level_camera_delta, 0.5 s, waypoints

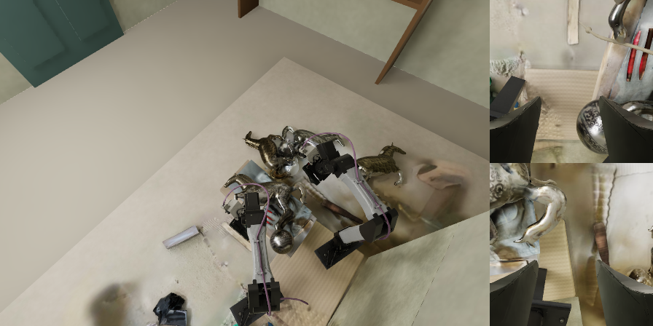R 325 1050 521, -25 90 36, 72 -7 69, 60. L 17 1101 292, -25 95 19, 60 0 80, 60. Camera 1257, 0 87 49, 100 0 0

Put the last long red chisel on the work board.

done
